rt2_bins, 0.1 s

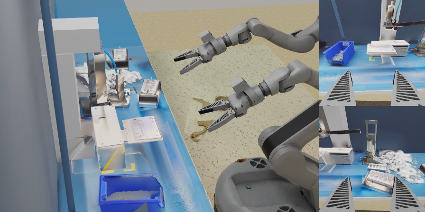R 518 -231 193, 90 0 -44, 1 -100 3, 119. L 511 243 186, 89 2 -45, 1 -100 -1, 119. Base. Camera 936 1664 1143, -14 -84 -52, -99 17 0

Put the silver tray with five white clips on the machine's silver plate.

0 128 128 128 128 128 128 2 128 128 128 128 128 128 3 129 128 128
